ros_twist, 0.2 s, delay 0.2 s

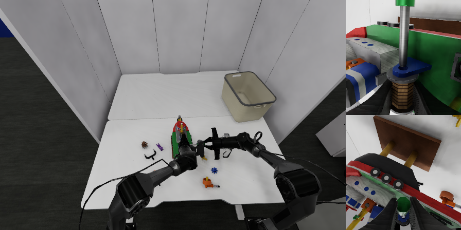R 381 -97 169, 34 70 -63, -87 -2 -49, 15. L 375 21 168, 70 7 -71, -71 -5 -70, 22. Camera -45 70 929, 65 0 -76, -3 -100 -3

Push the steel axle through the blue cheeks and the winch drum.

right_twist: {linear: {x: -0.001, y: 0.015, z: -0.002}, angular: {x: 0.00, y: 0.00, z: 0.00}}
right_gripper: {position: 0.000}
left_twist: {linear: {x: 0.000, y: 0.000, z: 0.000}, angular: {x: 0.00, y: 0.00, z: 0.00}}
left_gripper: {position: 0.000}
